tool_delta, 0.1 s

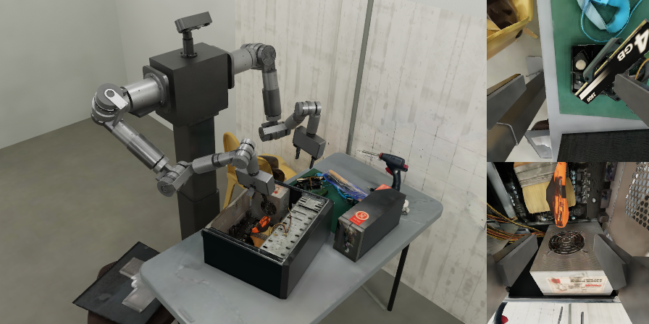R 65 1191 1482, 17 97 20, -80 2 60, 51. L 287 1236 1813, -10 99 8, 68 13 -72, 79. Camera 1374, 0 56 83, 100 0 0

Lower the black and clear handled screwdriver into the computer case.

R494541466515509501499 L500500500500500500501
